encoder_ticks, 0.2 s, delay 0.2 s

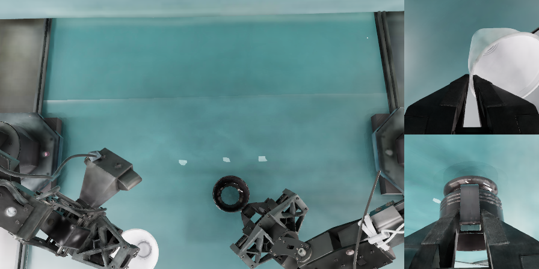R joints 32 16 17 -35 55 -82, -130 -64 84, 37 34 -87, -70 72 -1, 15. L joints -31 -13 27 0 59 -90, -178 176 194, -15 -24 -96, -49 -82 28, 2. Camera -158 15 811, 26 2 -97, -1 -100 -2
2414,2234,2247,1648,2678,1111,15,1698,1900,2358,2048,2716,1026,2

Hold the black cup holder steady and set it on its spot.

2446,2217,2263,1641,2576,947,0,1698,1900,2358,2048,2716,1026,2
